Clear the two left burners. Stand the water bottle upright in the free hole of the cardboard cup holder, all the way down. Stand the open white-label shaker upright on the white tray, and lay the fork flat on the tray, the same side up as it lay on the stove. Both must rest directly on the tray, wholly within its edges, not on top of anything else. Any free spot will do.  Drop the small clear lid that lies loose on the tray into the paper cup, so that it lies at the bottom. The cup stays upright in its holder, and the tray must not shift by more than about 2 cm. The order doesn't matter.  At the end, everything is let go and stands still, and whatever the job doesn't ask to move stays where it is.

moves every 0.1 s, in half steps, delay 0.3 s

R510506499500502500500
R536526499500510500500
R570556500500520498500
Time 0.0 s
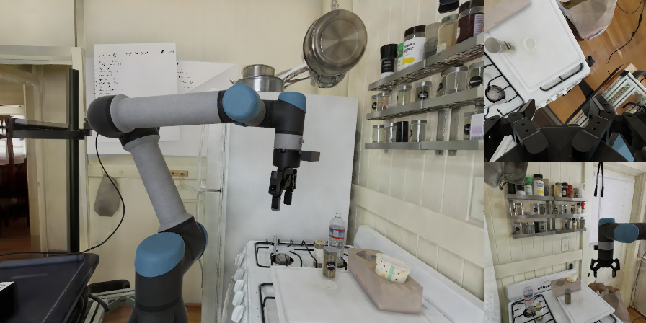C505 R529546409496600499449497414085

R598588505500530498500
R614616510500536498500
R617640519500540500500
R610656528500542500500
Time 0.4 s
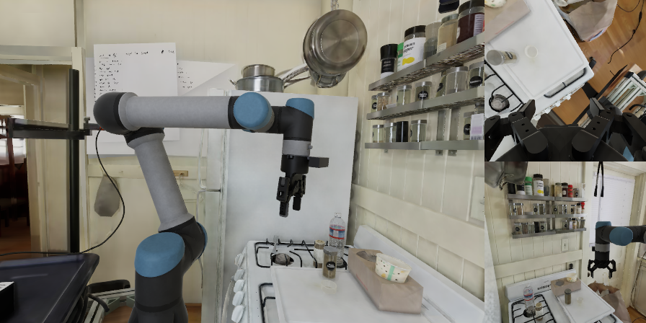C505 R538552409498600499442498419085

R595662535500542500500
R575656537500540500500
R553640535502534500500
R533612529502526500500
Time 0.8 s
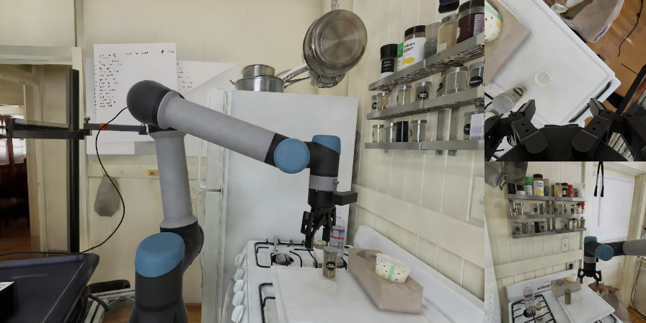C505 R559576412499600499423499436085

R516574520502516500500
R503538510500508502500
R493514505
R492508503
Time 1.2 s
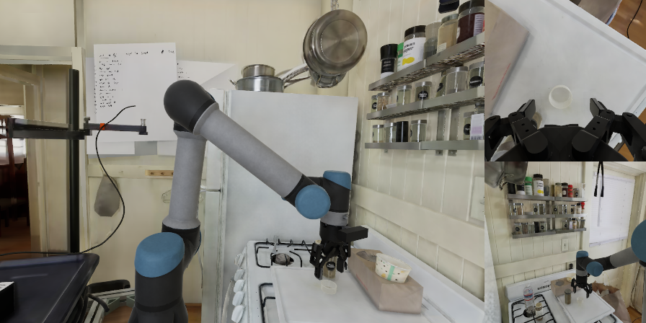C505 R570599417501600500412501453085

R494506501
R494504501
R494504501
R496504502
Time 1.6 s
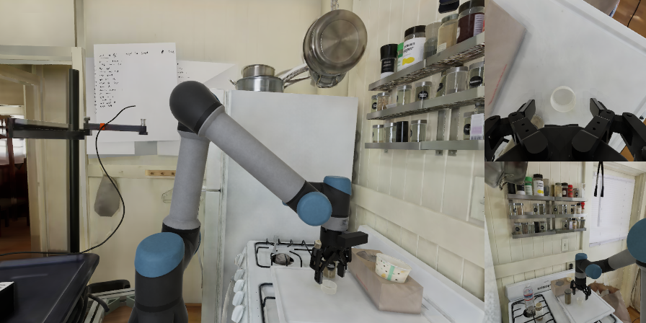C505 R571602418500600500411500455085

hold
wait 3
R500506500500500500474
R500512500500500500474
R500514502500500500475
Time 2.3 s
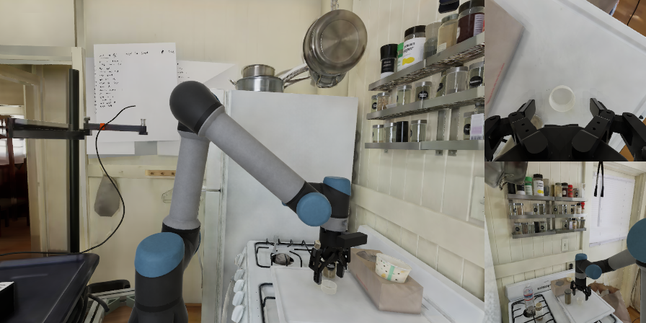C505 R570602418500600500411500455085

R500514502500500500491
R500512502
R502512500
R502508500
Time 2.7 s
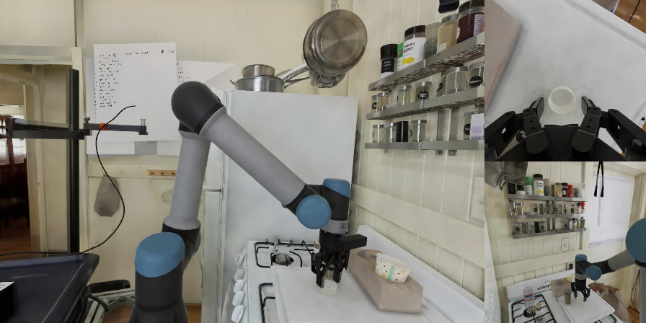C505 R570604419500600500411500455059

R500508500
R500506500
R500506500
R502504500500500500487
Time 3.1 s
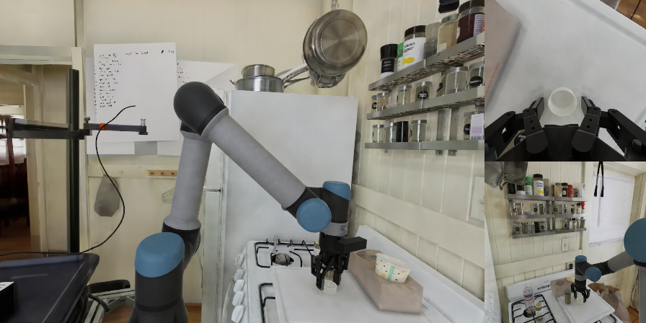C505 R570606419500600500411500455059

R500502500500500500487
R500500500500500500485
hold
R502498500500500498494
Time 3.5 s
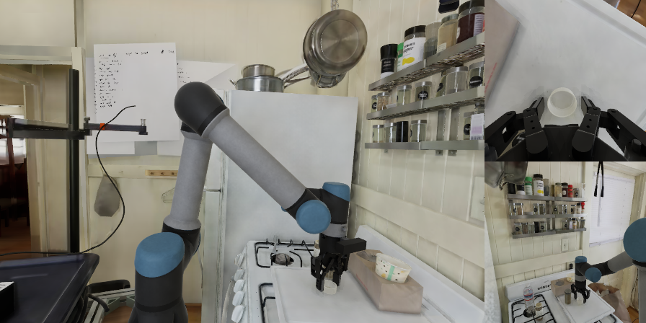C505 R570607419500600500411500455052

R502496500
R502496500500500500460
R500496500500500500460
R500488500500500500460
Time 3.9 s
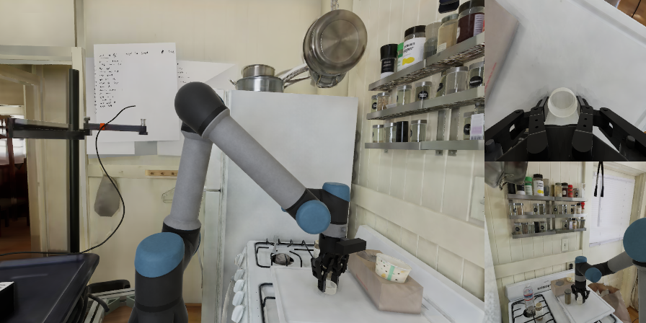C505 R570607419500600500411500455042

R500478500500500500460
R502480498
R502490498
R502496500
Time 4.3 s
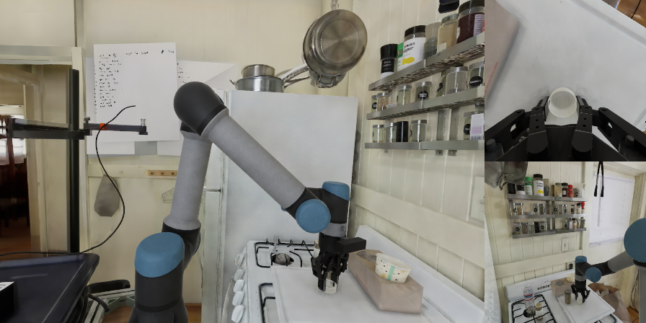C505 R570606419500600500411500455041

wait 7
R512488497500502498490
R541456494500508500490
R573412491500514500490
R592376486500518500490
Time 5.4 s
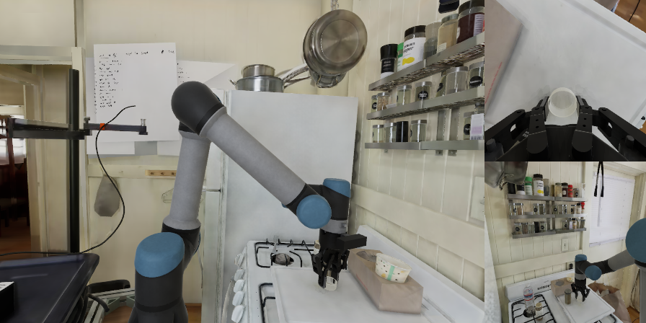C505 R570603419500600500411500455041

R590366486500520500490
R572380486500518500490
R545418492500512500490
R519464494500506500490
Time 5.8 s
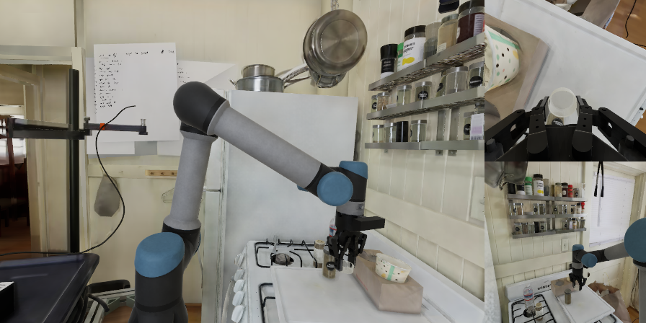C505 R583586417500600500407500463041

R504496496
R500506498
R502506498
R502506498
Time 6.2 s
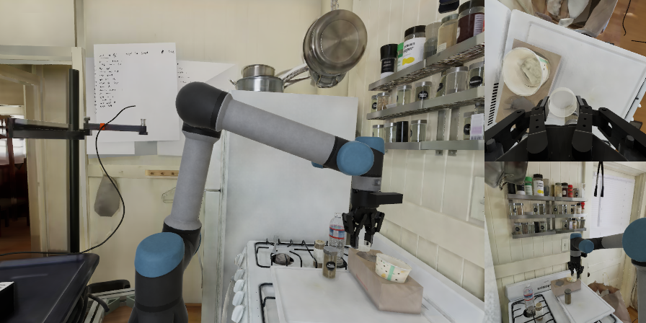C505 R590572416501600500405501469041

R500506500
R500504500
R526500496500506502490
R584500486500522502490
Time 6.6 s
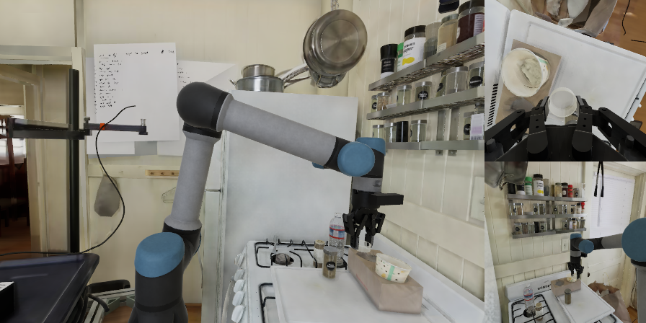C505 R591572416500600500405500469041

R633502476500536500490
R621508477500534500490
R563506488500518500490
R516504495
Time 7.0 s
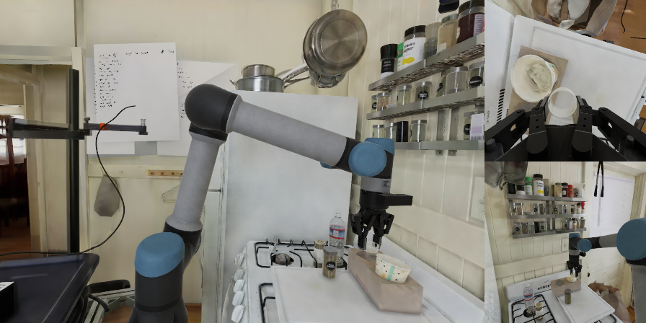C505 R600572414500600500403500477041

hold
hold
hold
hold
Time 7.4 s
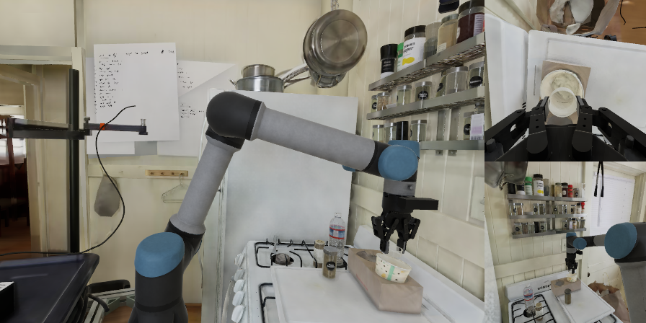C505 R611573412500600500401500488041

R500500500500500500514
R500498500500500500512
R500498500500500500512
R500498500500500500506
R500496500
R500492500
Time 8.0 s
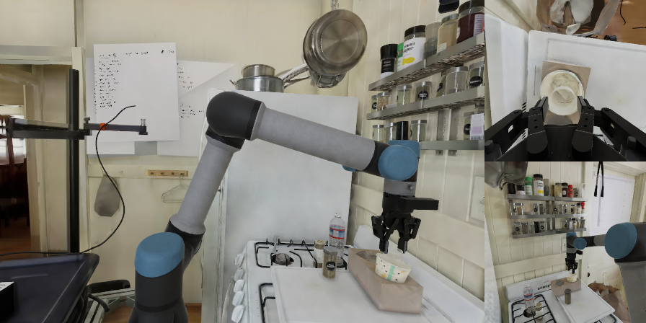C505 R611573412500600500401500488049

R500492500
R500494500
R500496500
R500496500
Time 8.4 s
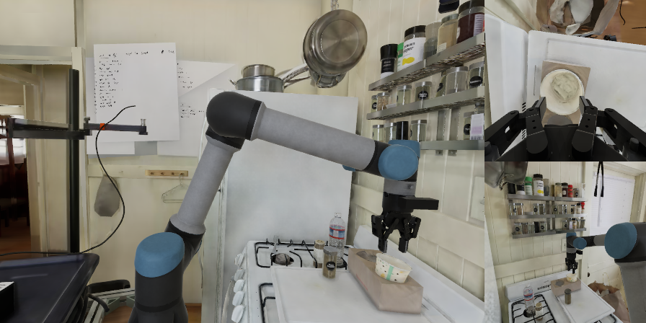C505 R611573412499600500401499488052

R500496500
R500496500
R500496500
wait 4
R506496523
R517492580
R527490663
R524490739
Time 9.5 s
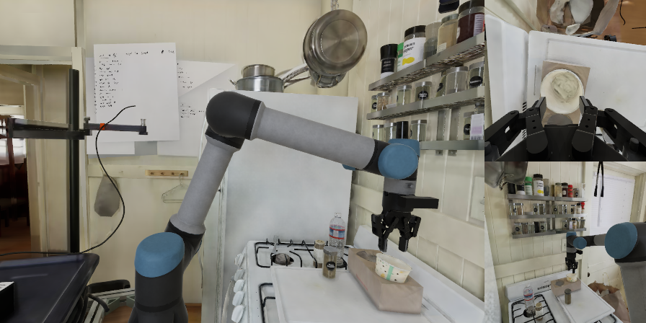C505 R611572412500600500401500489052

R506492788
R478494805
R455498789
R444504738
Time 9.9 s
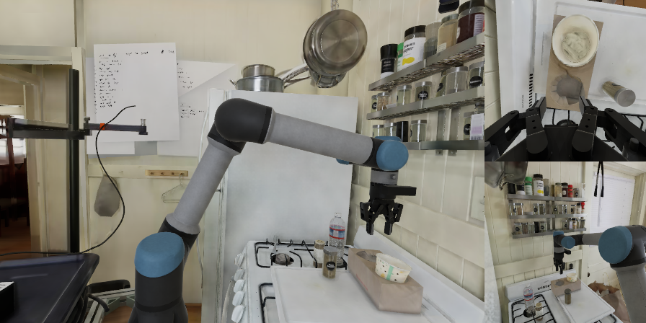C505 R615569443500600500401500489052

R455508659
R475510572
R492510519
R498510502
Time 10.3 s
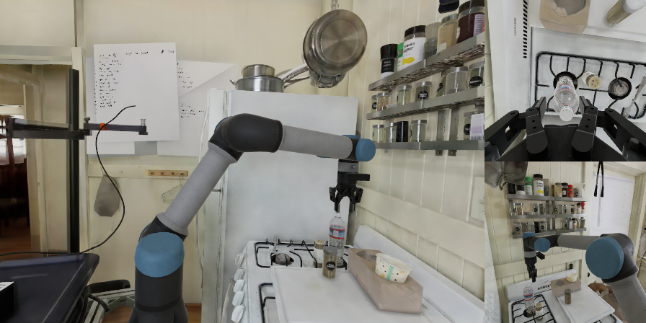C505 R608567491500600500401500489052

R498508504
R498508504
R498508502
R500506502
R500506502
R500504502
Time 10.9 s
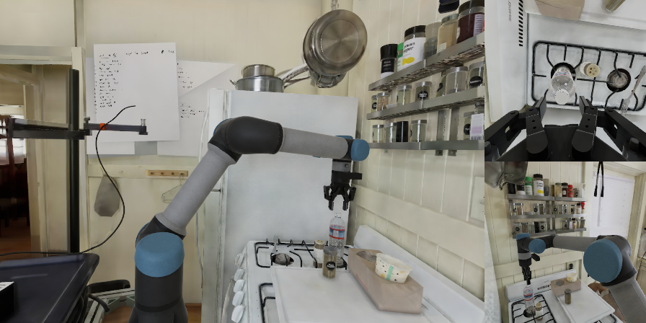C505 R606567497500600500401500489052

hold
hold
hold
R500514500500500500488
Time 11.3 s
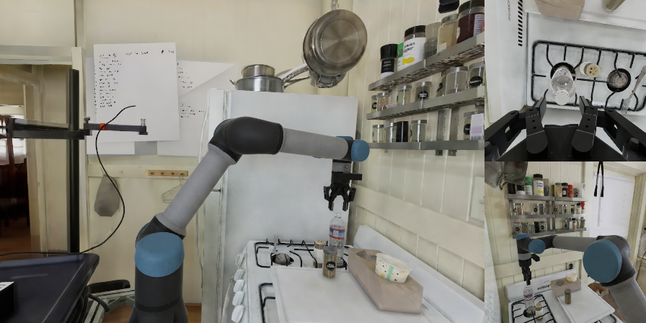C505 R606568497500600500401500489052

R502524500500500500488
R502534500500500500489
R502532500
R500524500
R500516500
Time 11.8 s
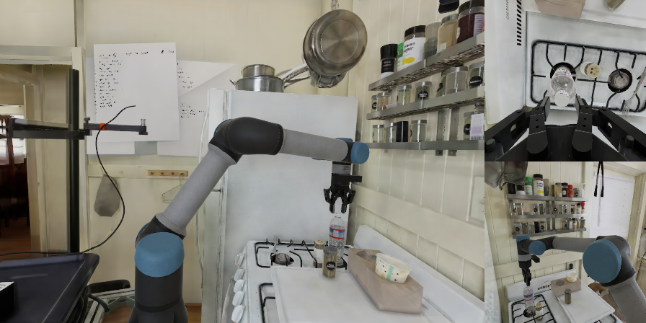C505 R606571497500600500401500489041

R500508498500500500490
R500504498500500500490
R500502498500500500488
R500500500
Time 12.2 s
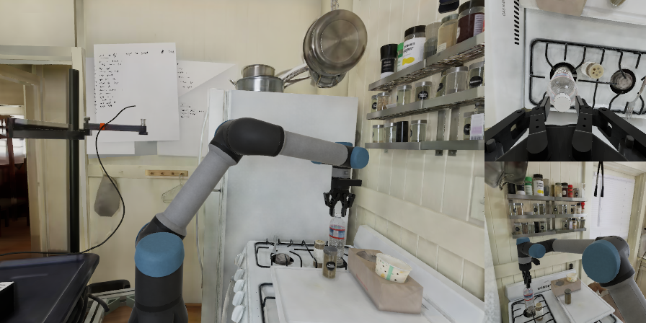C505 R607574497500600500401500489040

R500498500500500500494
hold
R502498498500500500473
R502498500500500500475
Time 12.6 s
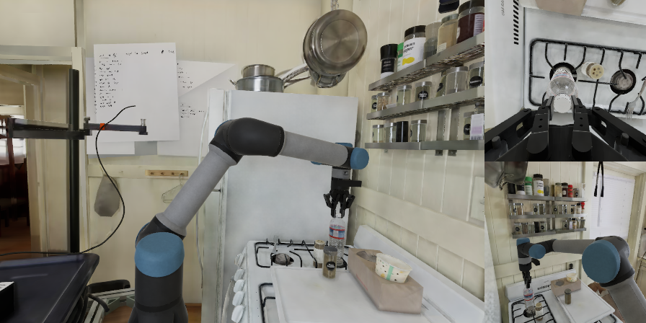C505 R606575497500600500401500488027

R502486500500500500475
R500474500500500500475
R500464500
R500462500
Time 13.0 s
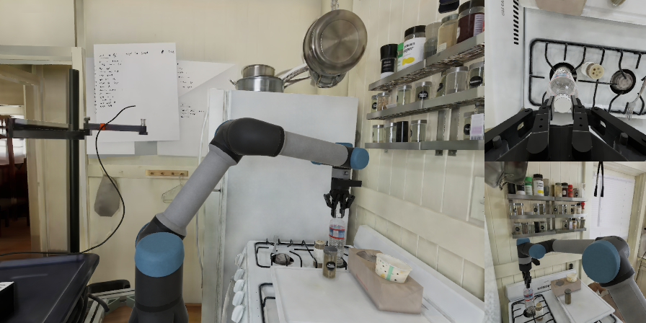C505 R607574497500600500401500488025

R502458500
R502456500
R502454500
R500458500
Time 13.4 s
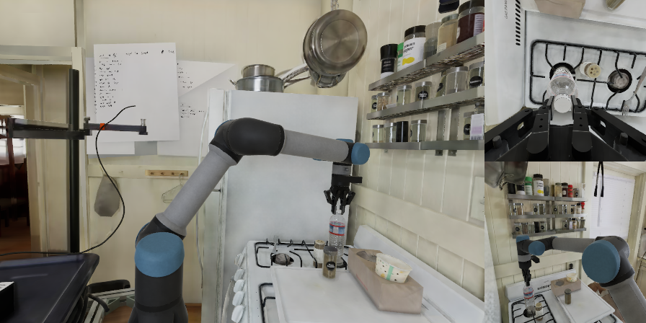C505 R606570497499600500401499488025

R500470500
R500480500
R502486500
R502486500
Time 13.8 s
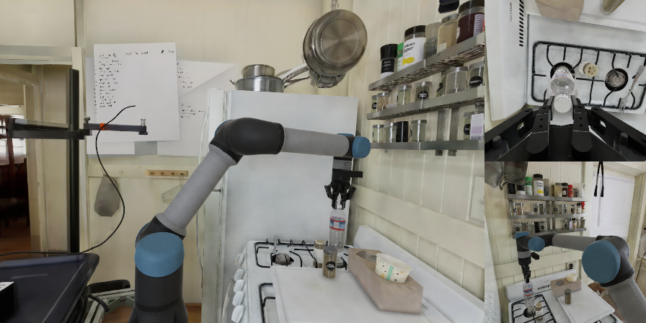C505 R606565497499600499401499488025

R500490500
R500494498
hold
hold
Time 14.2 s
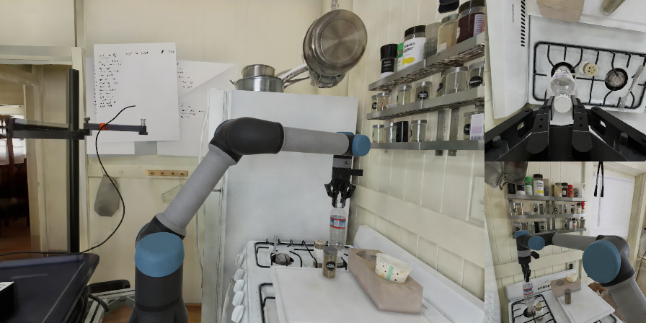C505 R607563497499600500401499488025

hold
R518448439
R534352324
R531364340
R515376355
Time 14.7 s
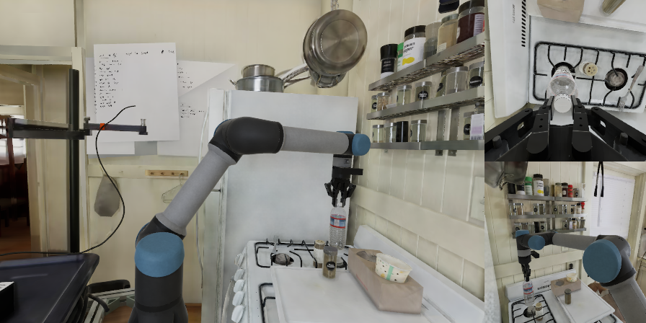C505 R607562496500600500401500488025

R504450440
R504462454
hold
hold
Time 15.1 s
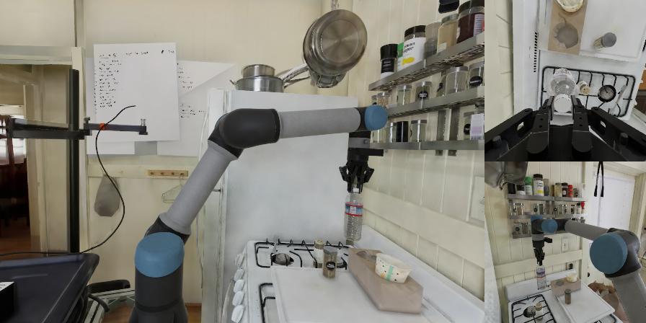C505 R611540471500600500401500488025

R500504500
R500504500
R500504500
hold
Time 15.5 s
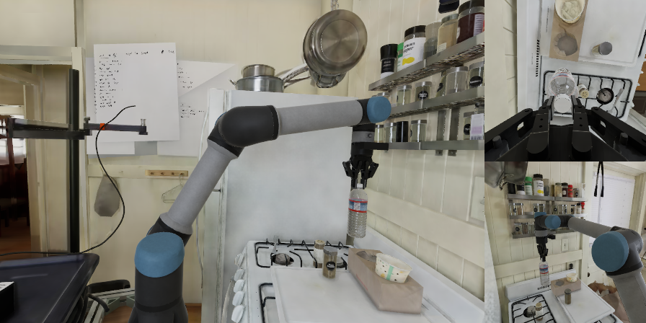C505 R611537468500600500401500488025

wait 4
R501502464
R496504385
R487506318
R479502331
R486498408
R496494474
R500494498
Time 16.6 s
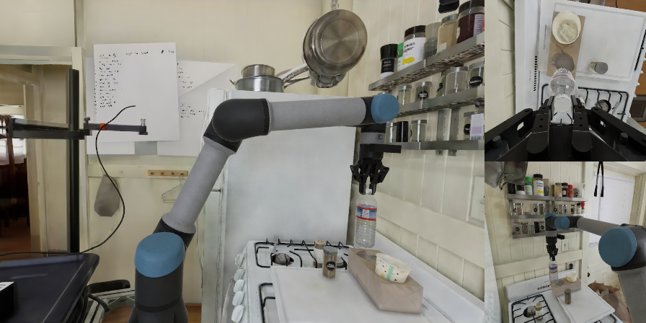C505 R610539447499600500401499488025

R500494498
R500496498
R500496500
R500496500
R500496500
R500496500
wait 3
R500508498
R502518498
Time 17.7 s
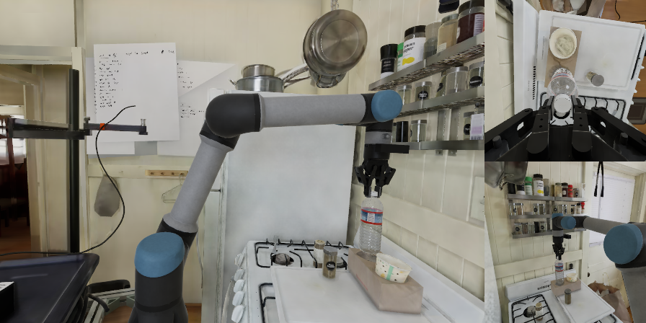C505 R609539440500600500401500488025

R502526498
R500526500
R498528500
R498526500
R500530500
R500532500
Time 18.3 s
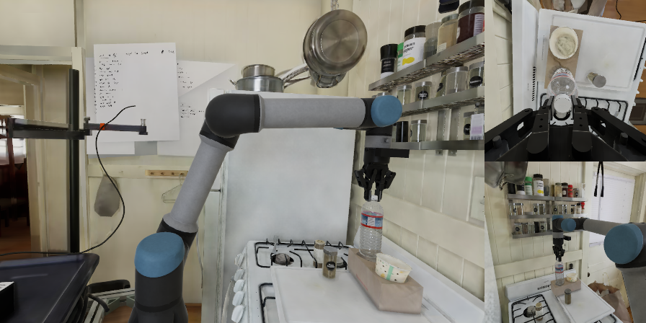C505 R609543440500600500401500488025

R500536500
R498538500
R498532500
R498532500
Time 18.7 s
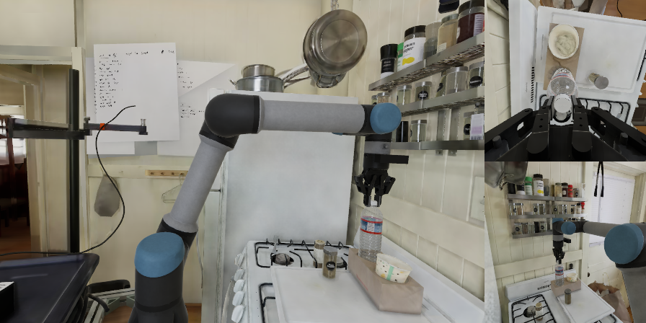C505 R609547440500600500401500488025

R500532500
R500538500
R500538500
R498536500
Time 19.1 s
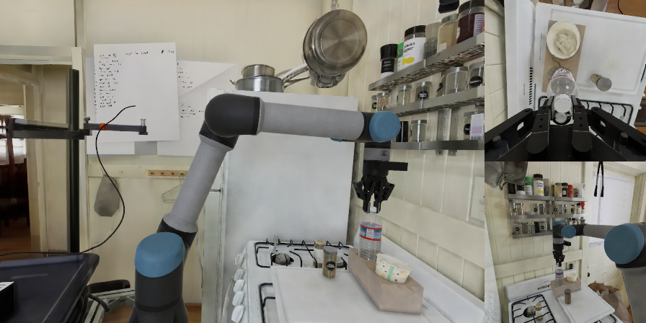C505 R609553440500600500401500488025

R498528500
R500524500
R500516500500500502518
R500514500500500502518
